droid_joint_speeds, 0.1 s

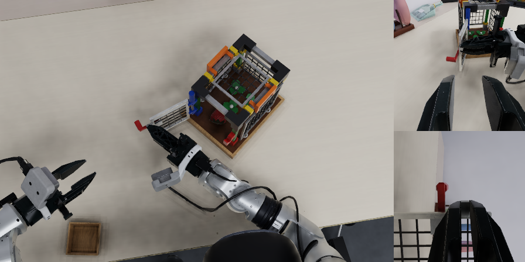R joints -41 -5 45 11 -67 7 3, 341 131 110, 67 74 0, -1 1 100, 8. L joints 20 82 21 3 -72 -3 -64, 254 249 176, 58 -76 -29, -80 -61 0, 26. Camera 81 62 938, 29 -2 -96, -8 -100 0

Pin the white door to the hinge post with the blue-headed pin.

[-0.03, 0.08, 0.01, -0.01, -0.01, 0.07, 0.09, 0.94, 0.00, 0.00, 0.00, 0.00, 0.00, 0.00, 0.00, 0.67]
